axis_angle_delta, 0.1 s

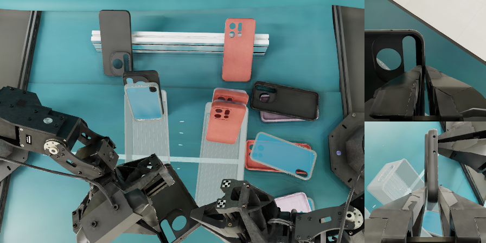R -161 -53 271, 0 84 -54, 48 47 74, 10. L -177 26 254, -54 -49 -68, -61 79 -8, 2. Camera -158 -31 790, 28 3 -96, 4 -100 -2

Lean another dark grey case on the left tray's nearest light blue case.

right position: 0.2 0.1 0.2; rotation: 0.54 0.60 -0.59 0.7; gripper: 0.0
left position: 0.3 -0.1 -1.8; rotation: 0.94 -0.31 0.11 2.2; gripper: 0.0
